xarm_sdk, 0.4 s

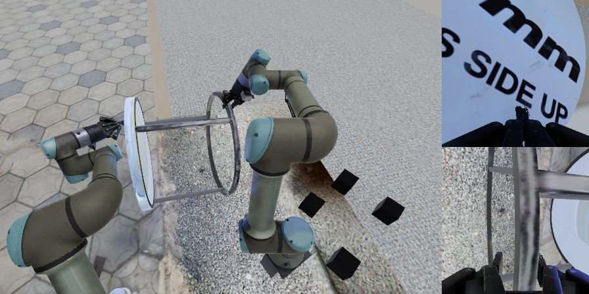R 646 -389 577, 28 33 -90, 24 88 40, 43. L 804 95 592, 31 -91 -27, 91 20 36, 1. Camera -69 118 1321, 53 -34 -77, -54 -84 0
right.set_servo_cartesian([645.9, -388.9, 576.6, 156.0, 9.8, 160.3])
right.set_gripper_position(414)
left.set_servo_cartesian([803.7, 95.3, 591.6, 126.9, 63.2, 52.5])
left.set_gripper_position(6)

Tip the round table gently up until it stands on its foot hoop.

right.set_servo_cartesian([645.2, -391.3, 576.6, 156.0, 9.8, 160.3])
right.set_gripper_position(405)
left.set_servo_cartesian([803.2, 93.0, 593.2, 126.4, 63.2, 51.7])
left.set_gripper_position(4)
